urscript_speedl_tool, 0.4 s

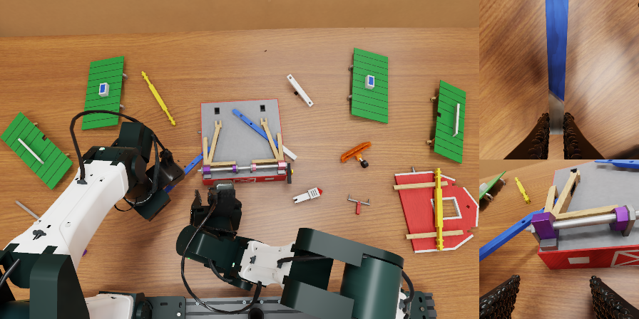R -70 745 190, -21 46 86, 97 23 11, 60. L -204 727 162, -1 100 -4, 75 -2 -66, 11. Camera 789, 0 94 35, 100 0 0

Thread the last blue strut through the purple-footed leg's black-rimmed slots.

speedl(in_tool([0.000, 0.000, 0.000, 0.00, 0.00, 0.00]), a=5) # right
rq_move(100) # right
speedl(in_tool([0.026, -0.001, 0.001, 0.00, 0.00, 0.00]), a=5) # left
rq_move(255) # left
